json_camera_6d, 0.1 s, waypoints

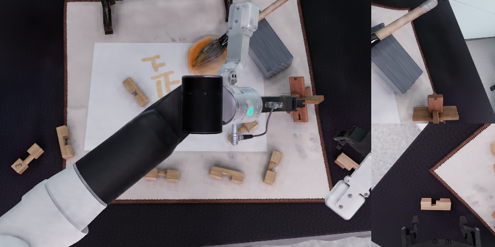R 308 59 805, 3 31 95, -76 -61 22, 70. L 188 -38 838, 65 -6 76, 76 5 -65, 9. Camera 860, -2 -31 -95
{"right": {"position": [0.308, 0.059, 0.805], "rotation": [-0.649, 0.728, -0.222, -0.760, -0.611, 0.223], "gripper": 0.070}, "left": {"position": [0.188, -0.038, 0.838], "rotation": [-0.001, -0.997, -0.078, 0.760, 0.050, -0.648], "gripper": 0.009}}

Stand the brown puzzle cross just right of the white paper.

{"right": {"position": [0.308, 0.059, 0.805], "rotation": [-0.651, 0.725, -0.223, -0.758, -0.614, 0.218], "gripper": 0.070}, "left": {"position": [0.186, -0.042, 0.846], "rotation": [-0.005, -0.997, -0.077, 0.759, 0.046, -0.649], "gripper": 0.000}}
